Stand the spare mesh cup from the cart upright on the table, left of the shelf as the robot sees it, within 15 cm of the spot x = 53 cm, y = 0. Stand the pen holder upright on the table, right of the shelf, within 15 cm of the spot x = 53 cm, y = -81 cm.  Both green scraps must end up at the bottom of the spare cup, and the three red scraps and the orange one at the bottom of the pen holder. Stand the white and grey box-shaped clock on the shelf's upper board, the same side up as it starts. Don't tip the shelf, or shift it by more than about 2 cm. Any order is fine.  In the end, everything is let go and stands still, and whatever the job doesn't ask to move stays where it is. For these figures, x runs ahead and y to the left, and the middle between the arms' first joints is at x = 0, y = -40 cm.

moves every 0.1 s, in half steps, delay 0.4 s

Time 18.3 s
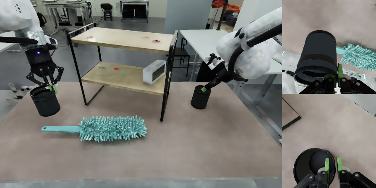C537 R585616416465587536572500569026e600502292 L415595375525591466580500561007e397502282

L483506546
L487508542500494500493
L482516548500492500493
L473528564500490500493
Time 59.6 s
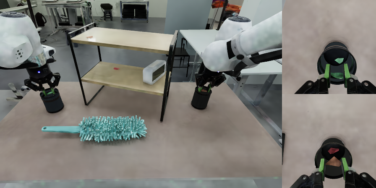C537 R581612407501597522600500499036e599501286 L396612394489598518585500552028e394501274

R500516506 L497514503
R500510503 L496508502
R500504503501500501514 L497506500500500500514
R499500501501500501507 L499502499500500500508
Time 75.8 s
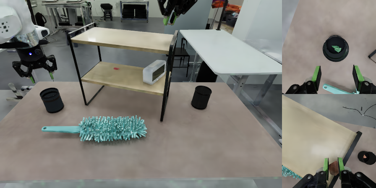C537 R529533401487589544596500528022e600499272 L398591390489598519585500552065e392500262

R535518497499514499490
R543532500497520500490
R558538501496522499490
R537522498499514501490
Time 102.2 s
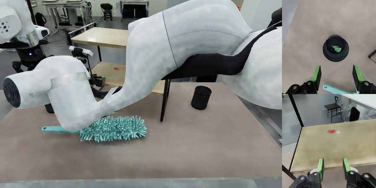C537 R460587393532539586594500465042e551529309 L398591390489598519585500552065e392500262

hold
hold
hold
hold
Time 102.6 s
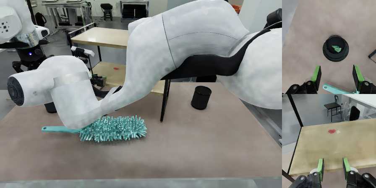C537 R460588394532540586594500465042e551530310 L398591390489598519585500552065e392500262

R510504528505498497500
R522506557511498497500
R517508547508498497500
R514508542508500497500
R517504544512500495500
R522510557511500497500
R519512560508498500500
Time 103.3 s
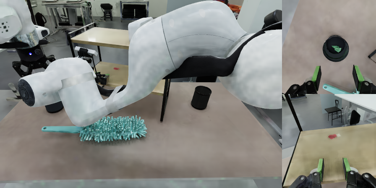C537 R463589403532535588594500466042e551531312 L398591390489598519585500552065e392500262

R517502553507500498500
R514502545507500498500
R511504536
R509502529
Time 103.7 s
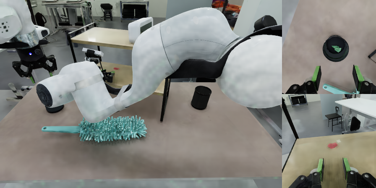C537 R467590413533527590594500466042e551533314 L398591390489598519585500552065e392500262

R510500528
R507502525
R504502517
R502500510
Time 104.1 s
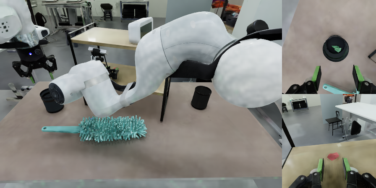C537 R470591422533524591594500466042e552535317 L398591390489598519585500552065e392500262

R502502510
R502506513
R503506511
R503508508
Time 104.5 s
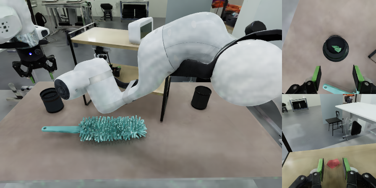C537 R472591426533524591594500466042e552535318 L398591390489598519585500552065e392500262

R500508506
R500506503
R499506501
R500506500
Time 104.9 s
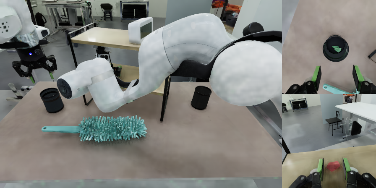C537 R472592427533524591594500466042e552536319 L398591390489598519585500552065e392500262

R500506500
R500506500
R500506500
R500506500
R500506500
R500506500
R500506500
R500506500
R500506500
R500506500
R500504500499500499460
R500502500499500499460
R500502500499500499461
R503502500500502500471
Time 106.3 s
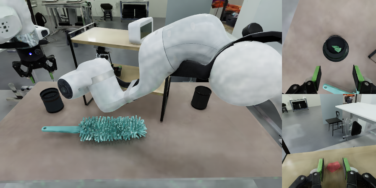C537 R472592428533524591594500466042e552536319 L398591390489598519585500552065e392500262

R503502500500502500473
R503502500500502500473
R503502500499500499473
hold
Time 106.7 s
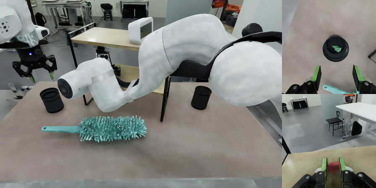C537 R472592428533524591594500466026e552536319 L398591390489598519585500552065e392500262

R503502500
R503502500
R503502500
R503502500
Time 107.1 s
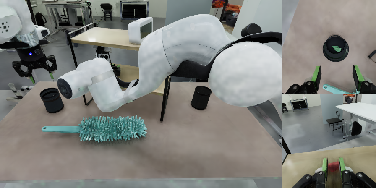C537 R472592428533524591594500466026e552536318 L398591390489598519585500552065e392500262

R503502500
R503502500
R503502500
R503502500
R503502500
R501498493
R498492487
R488492460
R478492435
R486492450
R488492457497502503490
R485488454493500505490
R478486438492500503490
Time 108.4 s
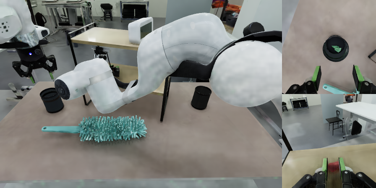C537 R469592421533524591594499466026e552535317 L398591390489598519585500552065e392500262

R481484435492500503490
R482484442489502503490
R479480436488500505490
R485480454492500503490
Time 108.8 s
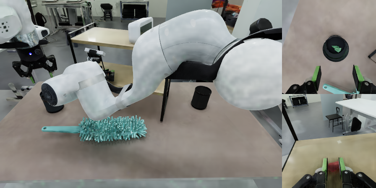C537 R465591410532529590594500466026e550533313 L398591390489598519585500552065e392500262

R500484455492500503490
R513490447488498505490
R511482427485496505490
R535482437488498505490
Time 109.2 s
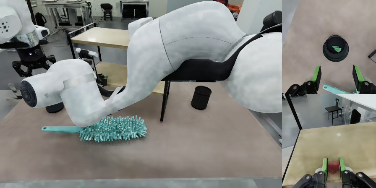C537 R461589398531538587594500466026e551529309 L398591390489598519585500552065e392500262

R553492456488498505490
R563496462488496505490
R539490471495496503490
R539490471496498502490
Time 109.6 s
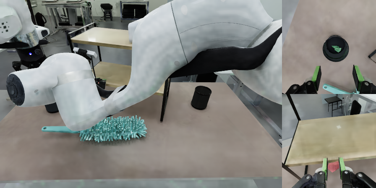C537 R464588386529548583594500467026e557522304 L398591390489598519585500552065e392500262

R549498472492498503490
R568492469490496505490
R547488477495496503490
R543496476496498502490
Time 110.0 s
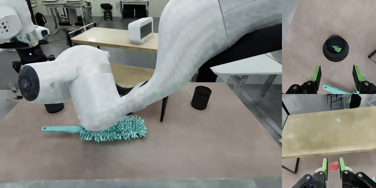C537 R473589379527554580595500468026e567512298 L398591390489598519585500552065e392500262

R551498476493498502490
R571492472492496503490
R547488477496496502490
R544496480494496500490
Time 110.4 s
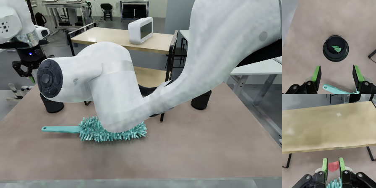C537 R484589374524560576595500469026e576506289 L398591390489598519585500552065e392500262

R554500481492498500490
R572494476492498503490
R548492479
R544498480494496500490
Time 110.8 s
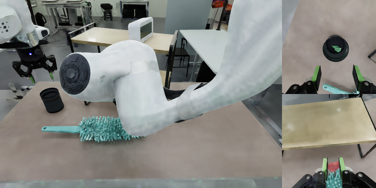C537 R495589370522565573596500471026e584502277 L398591390489598519585500552065e392500262

R554500484492496500490
R572494479492496503490
R549494482
R546498485494498500490
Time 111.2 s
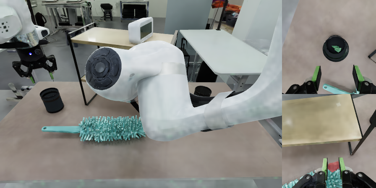C537 R506590366520569570596500472026e591500266 L398591390489598519585500552065e392500262

R556500488492498500490
R574496486489496503490
R547496486495496503490
R546500493494496500490
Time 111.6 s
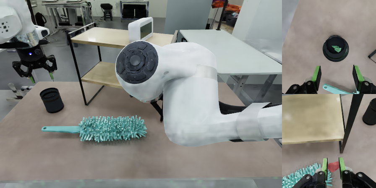C537 R519590362518574565596500473026e600501254 L398591390489598519585500552065e392500262

R557502500492496500490
R575498500489496503490
R547496496493496502490
R542500508494496500490
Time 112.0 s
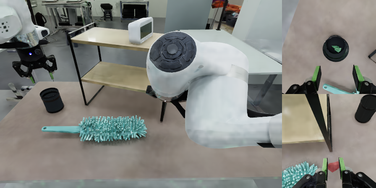C537 R529590361516577562597500475026e607503248 L398591390489598519585500552065e392500262

R552502522492496500490
R570500530489496503490
R542498516493496502490
R534498519494496500490
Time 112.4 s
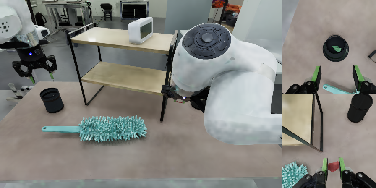C537 R540591361513581557597500476026e613505244 L398591390489598519585500552065e392500262

R542502534492496500490
R557502551487496502490
R532500534493496502490
R524500530494498500490
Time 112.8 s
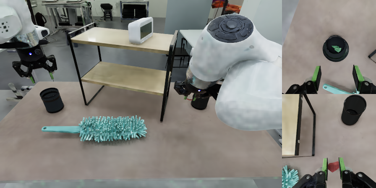C537 R551591366511585551598501478026e616505245 L398591390489598519585500552065e392500262

R535504539492496500490
R550504558487496502490
R529500539493496502490
R522502533493496499490
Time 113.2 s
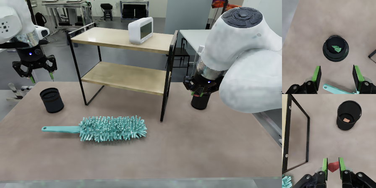C537 R559592374509588546598501479026e615504250 L398591390489598519585500552065e392500262

R529506539492496500490
R543508560487496502490
R524504540493496502490
R516508533492496500490
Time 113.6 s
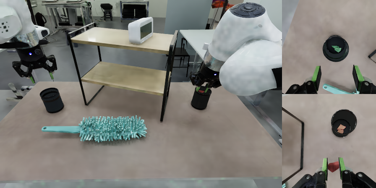C537 R567593383507591540598501481026e614502257 L398591390489598519585500552065e392500262

R522514536492496500490
R531516546489496501490
R519510536492496500490
R507502517494498500490
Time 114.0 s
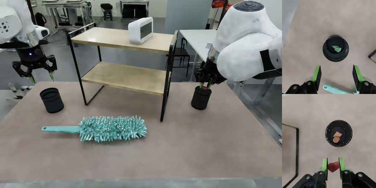C537 R573596392505594534598501482026e611500266 L398591390489598519585500552065e392500262

R508504512494498500490
R505510512494496500490
R505510515
R503508511497498500490
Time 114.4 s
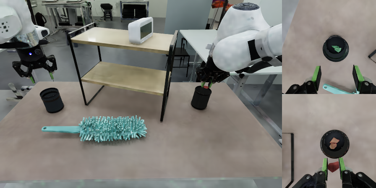C537 R579599400504596527599501483026e608500274 L398591390489598519585500552065e392500262

R502506507
R503506508496498502490
R502506510
R503504508497496500490
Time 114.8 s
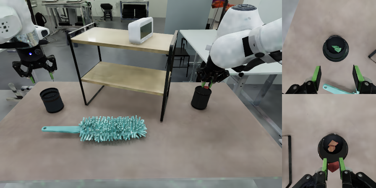C537 R580602402503597525599501484026e606500278 L398591390489598519585500552065e392500262

hold
R497496500
R496496499
R497496497
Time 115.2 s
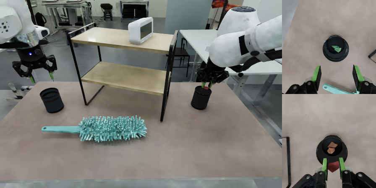C537 R581604404503597523599501484026e605500280 L398591390489598519585500552065e392500262

R499496499
R499496499
R499496499
hold
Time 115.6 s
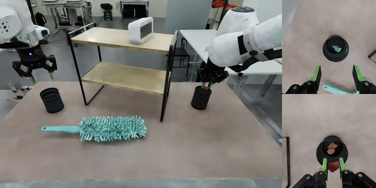C537 R581604404503597523599501485026e605500281 L398591390489598519585500552065e392500262

hold
hold
hold
hold
R500518506
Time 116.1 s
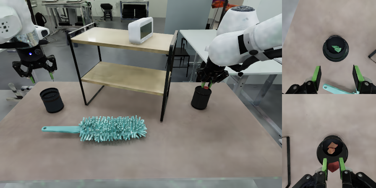C537 R581603404503597523599501485026e604500281 L398591390489598519585500552065e392500262

R498534511499502499490
R498532514
R498524511
R500518508
R502526507
R500522508
R500514506
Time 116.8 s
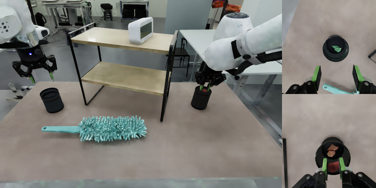C537 R581609406504598522599500485026e602500285 L398591390489598519585500552065e392500262

R500512506
R502518507
R500518508
R500516506
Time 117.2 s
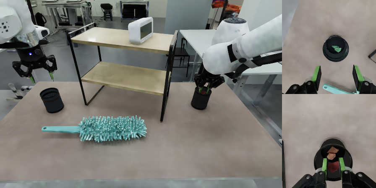C537 R581612406503598522599500485026e601501287 L398591390489598519585500552065e392500262

R502510504
R502506504501500501514
R500502503501500501508
R500502503500500500508
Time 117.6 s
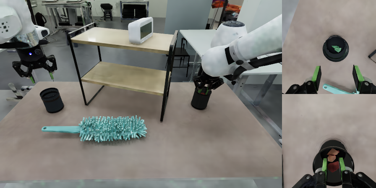C537 R581616407503598522599500485026e600501289 L398591390489598519585500552065e392500262

hold
hold
hold
hold
